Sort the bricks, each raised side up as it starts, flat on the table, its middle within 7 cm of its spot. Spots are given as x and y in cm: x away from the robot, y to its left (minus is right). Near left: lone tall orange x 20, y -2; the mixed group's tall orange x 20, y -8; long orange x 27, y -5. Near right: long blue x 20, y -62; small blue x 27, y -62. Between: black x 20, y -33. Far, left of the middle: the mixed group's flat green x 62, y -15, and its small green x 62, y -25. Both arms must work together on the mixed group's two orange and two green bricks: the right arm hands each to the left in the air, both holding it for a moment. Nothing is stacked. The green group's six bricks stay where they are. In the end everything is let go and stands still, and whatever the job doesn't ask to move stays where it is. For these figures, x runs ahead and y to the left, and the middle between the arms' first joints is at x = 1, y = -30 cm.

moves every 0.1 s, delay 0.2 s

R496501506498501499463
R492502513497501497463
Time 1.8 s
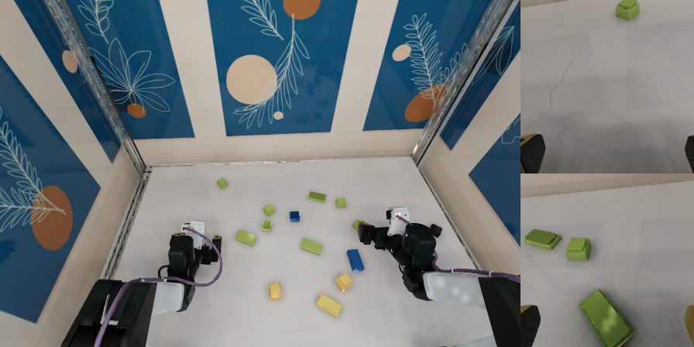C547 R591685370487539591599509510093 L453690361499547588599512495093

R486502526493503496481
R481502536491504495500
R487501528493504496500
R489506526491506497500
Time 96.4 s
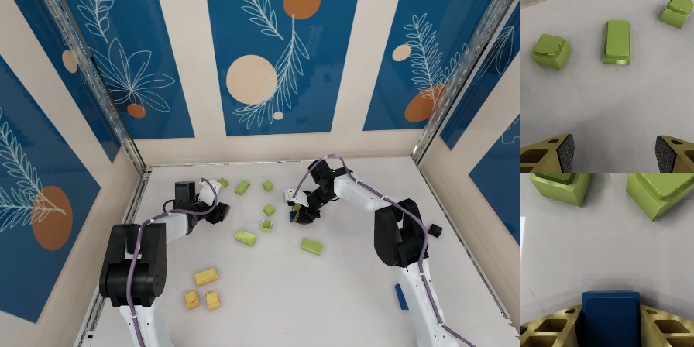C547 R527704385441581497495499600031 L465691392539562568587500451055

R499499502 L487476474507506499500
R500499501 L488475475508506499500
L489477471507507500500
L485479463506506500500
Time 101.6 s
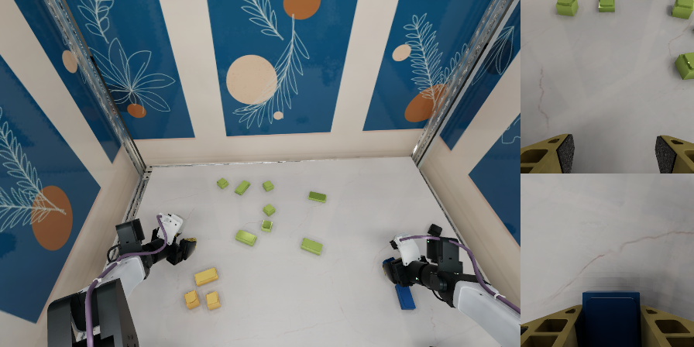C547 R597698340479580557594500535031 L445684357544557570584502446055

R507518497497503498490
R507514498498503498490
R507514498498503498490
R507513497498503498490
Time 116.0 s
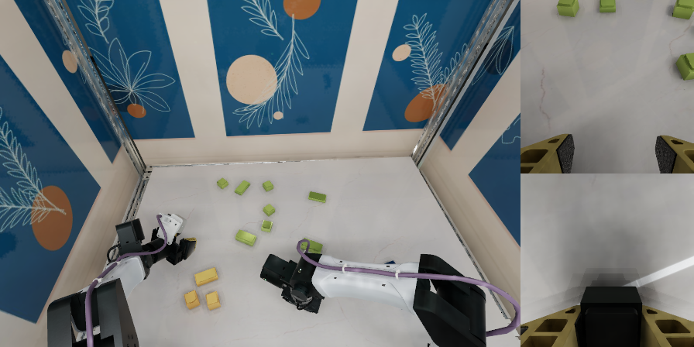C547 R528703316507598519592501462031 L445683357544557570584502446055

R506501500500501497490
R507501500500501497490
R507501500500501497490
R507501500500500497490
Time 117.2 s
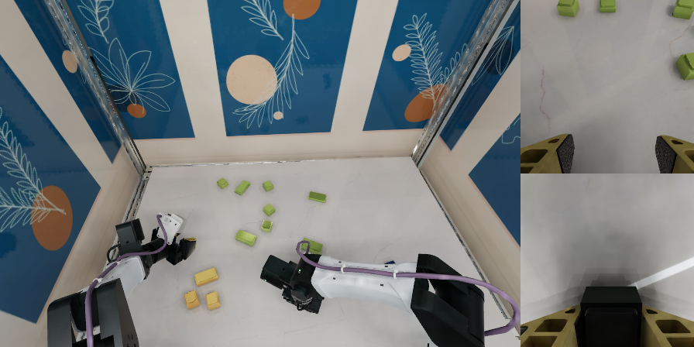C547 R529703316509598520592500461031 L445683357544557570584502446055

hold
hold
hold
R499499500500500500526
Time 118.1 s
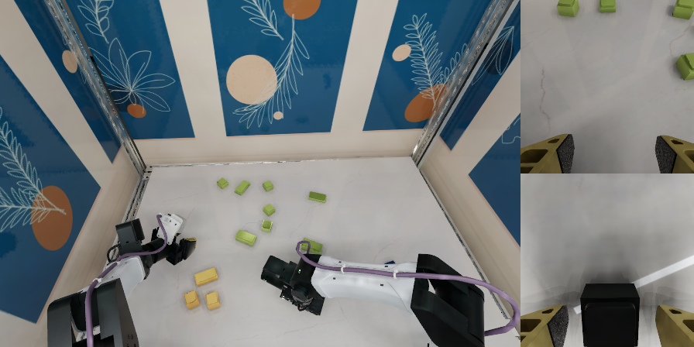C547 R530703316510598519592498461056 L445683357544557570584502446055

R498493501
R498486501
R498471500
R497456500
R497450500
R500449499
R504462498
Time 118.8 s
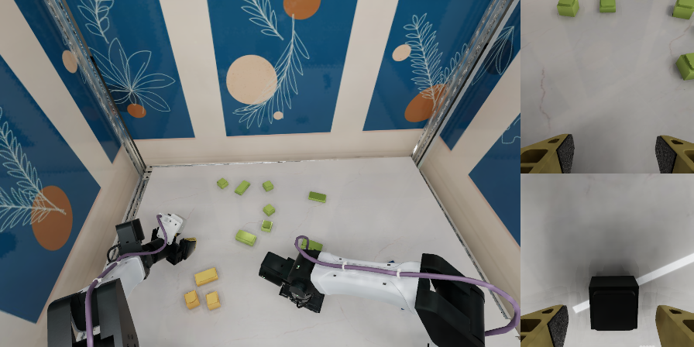C547 R529698316511598519592498461056 L445683357544557570584502446055

R506476497
R505486497
R502488498
R500488499
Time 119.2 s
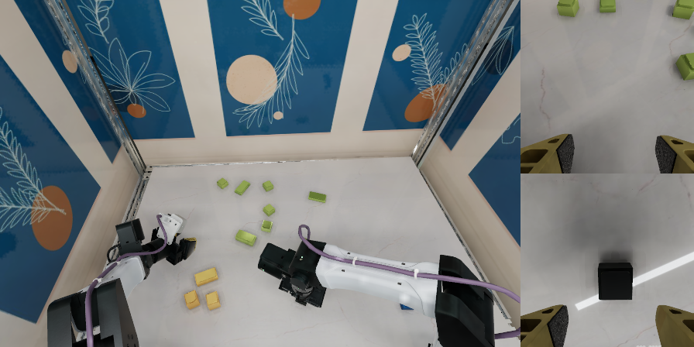C547 R529690316511598519592497461056 L445683357544557570584502446055

R499488500
R498488500501500503500
R498491501
R498495500
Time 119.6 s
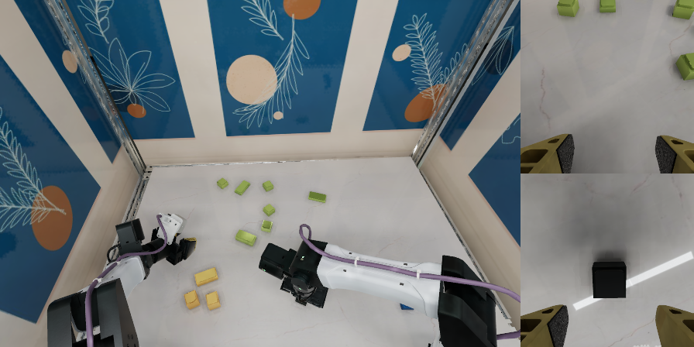C547 R530688316511598519592497461056 L445683357544557570584502446055

hold
hold
hold
hold
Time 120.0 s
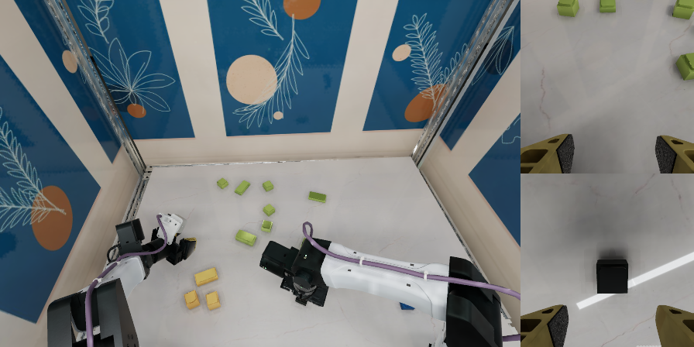C547 R530686316509598520592499461056 L445683357544557570584502446055

hold
hold
hold
hold
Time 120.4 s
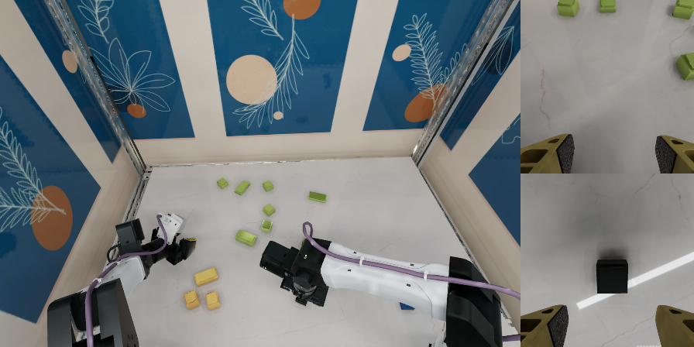C547 R530686316509598520592499461056 L445683357544557570584502446055

hold
hold
hold
hold
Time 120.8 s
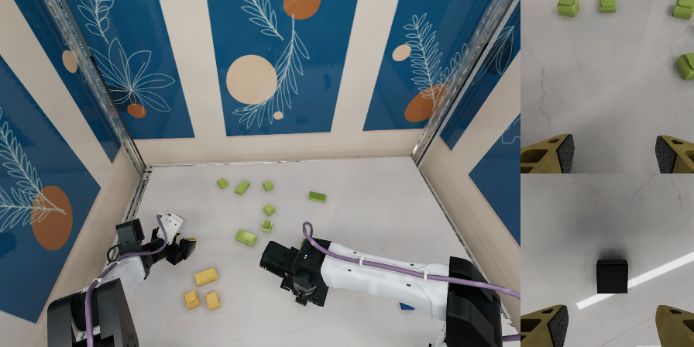C547 R530686316509598520592499461056 L445683357544557570584502446055

hold
hold
hold
hold
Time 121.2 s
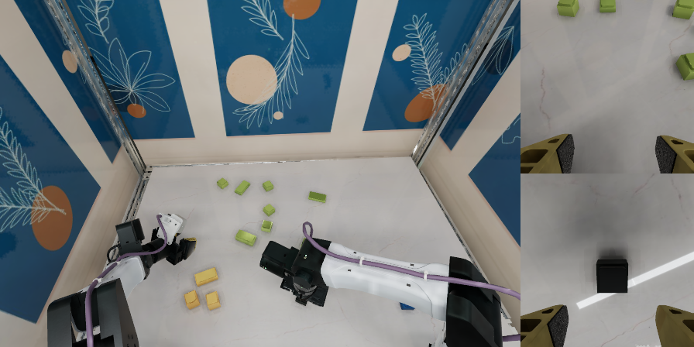C547 R530686316509598520592499461056 L445683357544557570584502446055

done
